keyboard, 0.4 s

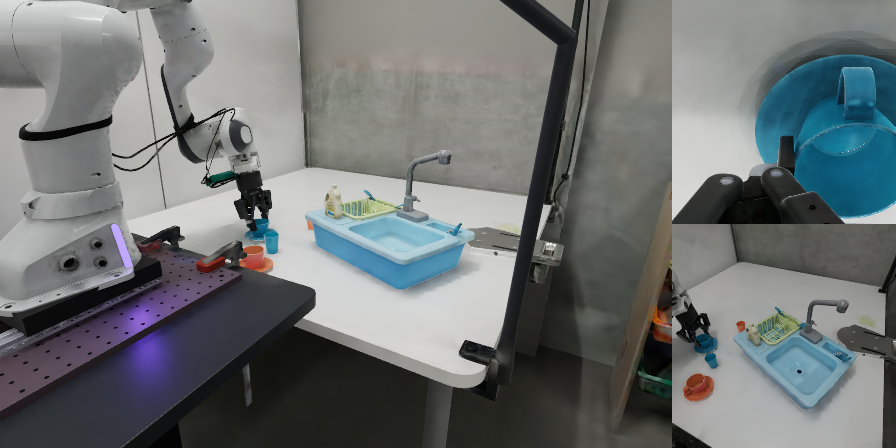R -230 416 1143, 18 98 -10, 48 0 87, 58. Camera 454, 0 34 94, 100 0 0

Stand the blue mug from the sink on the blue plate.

> r2 s2 z22
